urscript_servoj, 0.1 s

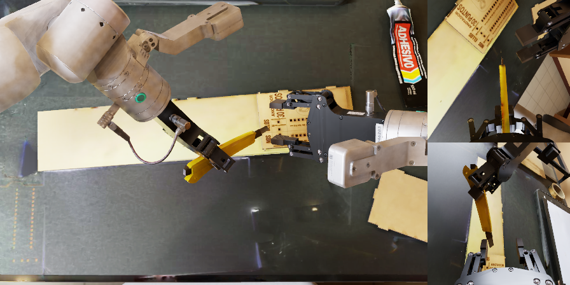R joints 68 67 -106 -104 19 -23 15, 370 -80 114, 23 86 -45, 82 8 57, 42. L joints -69 36 86 -91 -124 68 14, 326 12 105, -30 -52 -80, -53 -61 59, 10. Camera 140 9 871, 26 0 -97, 0 -100 0
servoj([1.1793, 1.1755, -1.8445, -1.8189, 0.3315, -0.3984, 0.2581]) # right
rq_move(104) # right
servoj([-1.2053, 0.6266, 1.5040, -1.5866, -2.1586, 1.1864, 0.2420]) # left
rq_move(219) # left

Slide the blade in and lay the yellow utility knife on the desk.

servoj([1.1415, 1.1922, -1.8487, -1.8649, 0.2128, -0.4272, 0.1265]) # right
rq_move(105) # right
servoj([-1.4654, 0.4708, 1.8364, -1.3297, -1.8083, 1.1896, -0.4427]) # left
rq_move(255) # left
